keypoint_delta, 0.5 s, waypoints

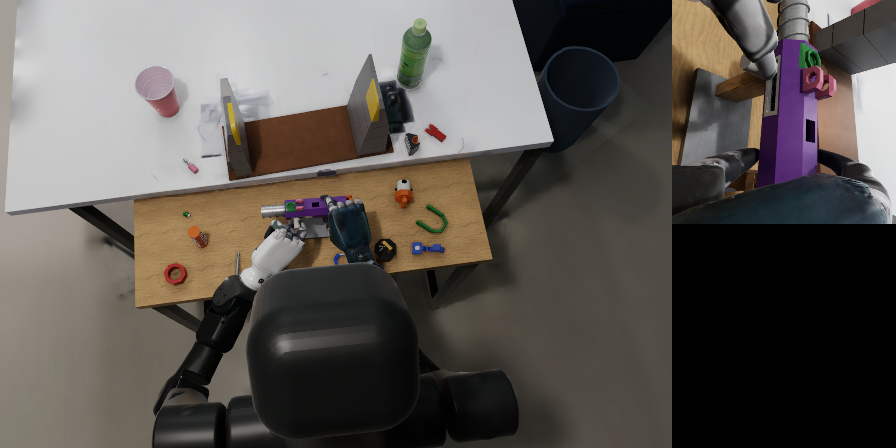R -41 1158 434, -62 57 55, -10 -74 66, 40, tips -20 92 158, -25 153 172, -25 101 110, -42 106 103, -57 111 98. L -100 1157 402, 25 40 88, 78 -62 6, 14, tips 7 97 163, 3 128 176, 26 102 112, 42 102 104, 58 110 101. Camera 1219, -1 95 33, 100 1 0

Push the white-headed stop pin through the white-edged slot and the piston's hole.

R500501495500470528508531474t500500500i500500500 L500501506489507499511490501t500500500
